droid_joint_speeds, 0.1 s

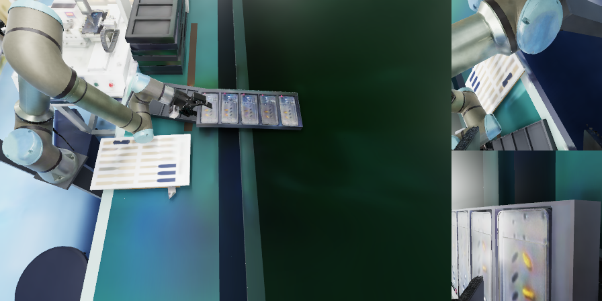R joints 33 -55 121 -210 -103 -80, 425 -772 47, 24 -77 -59, -18 57 -80, 88. L joints 55 -98 116 -124 -139 -19, 335 -69 293, -29 -71 -65, 24 60 -76, 88. Camera -120 -1033 915, 40 12 -91, 31 -95 1

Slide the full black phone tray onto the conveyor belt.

[-0.02, 0.06, -0.17, 0.10, 0.02, -0.01, 0.00, 0.00, 0.00, 0.00, 0.00, 0.00, 0.00, 0.00]
